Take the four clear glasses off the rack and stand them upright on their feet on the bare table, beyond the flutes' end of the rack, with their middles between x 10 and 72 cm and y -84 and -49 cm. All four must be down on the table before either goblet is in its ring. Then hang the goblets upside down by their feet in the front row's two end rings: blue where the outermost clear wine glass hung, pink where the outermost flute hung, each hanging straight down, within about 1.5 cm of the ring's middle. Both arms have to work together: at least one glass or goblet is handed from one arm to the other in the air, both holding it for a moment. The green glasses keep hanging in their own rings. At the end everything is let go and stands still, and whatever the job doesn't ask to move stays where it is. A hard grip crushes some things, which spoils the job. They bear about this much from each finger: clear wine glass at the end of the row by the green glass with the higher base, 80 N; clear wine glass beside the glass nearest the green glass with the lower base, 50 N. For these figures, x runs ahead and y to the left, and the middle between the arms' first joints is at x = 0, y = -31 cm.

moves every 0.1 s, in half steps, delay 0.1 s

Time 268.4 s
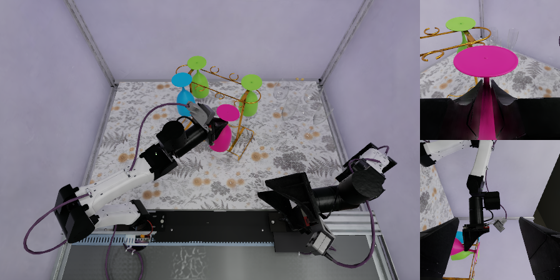C560 R529633290401501486499400500090 L510653358578493562562499422012

L510504512504498497490
R503500504 L506504510
R502500505 L504500506
R502500505
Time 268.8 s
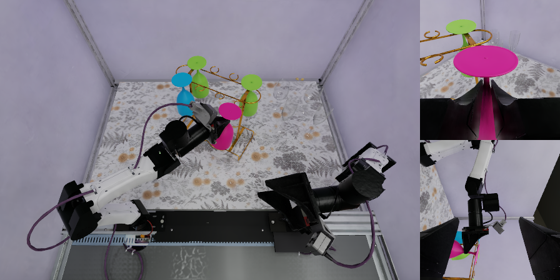C560 R529633290401501486499400500090 L512654359578492562562501422012

R503500504
hold
hold
hold
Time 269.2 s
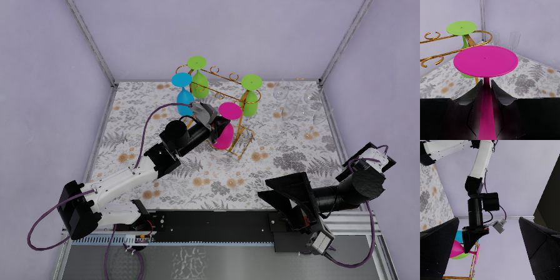C560 R529633290401501486499400500090 L512653359578491562562501422012

hold
hold
L500504500
L501504498
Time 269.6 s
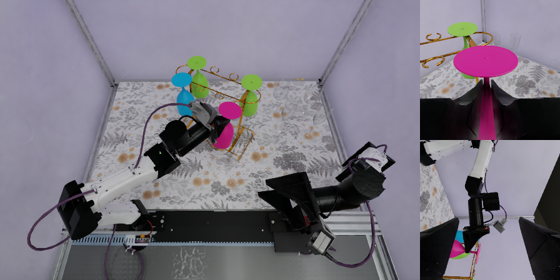C560 R529633291401501486499400500090 L512653360578490562563501422012

L501504498
L500504500
L501504498
L501504498
L501504498
L501504498
L501504498
L501504498
L501504498
L501504498
L501504498
L500504500
L500504500
L500504500
L499504502
L504504506501500498490
L509504513504500497490
L514504521505498494490
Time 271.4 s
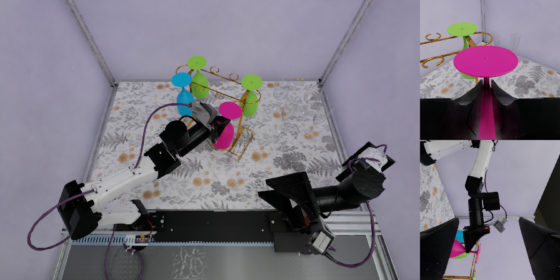C560 R529633291401501487499400500090 L512653360577490562563500422012

L517504524506498492490
L517500524508498493490
L515496523509498491490
L508492515508498493490
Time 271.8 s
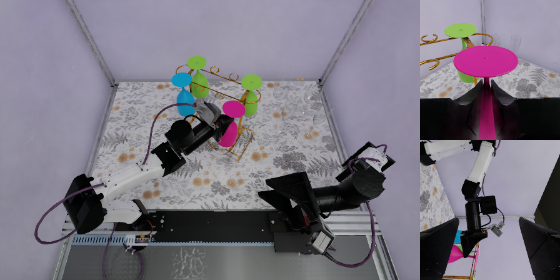C560 R529633291401501487499400500090 L516655363577487562563500422012

L505490516508498493490
L504490515508498493490
L504494518508498493490
L504498520505498494490
